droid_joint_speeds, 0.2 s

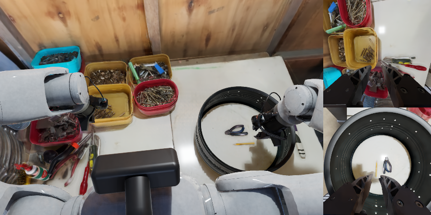R joints -83 42 48 -123 38 -5 43, 238 -399 161, 5 15 -99, 100 -3 5, 22. L joints -64 -54 67 -129 -69 38 -26, 346 182 200, 21 0 -98, -98 0 -21, 26. Camera -8 -31 888, 46 -4 -89, -9 -100 0

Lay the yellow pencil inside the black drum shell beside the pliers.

[0.22, 0.26, 0.06, 0.00, 0.22, -0.14, 0.28, 0.71, -0.41, 0.09, 0.22, 0.02, 0.20, -0.17, -0.47, 0.66]
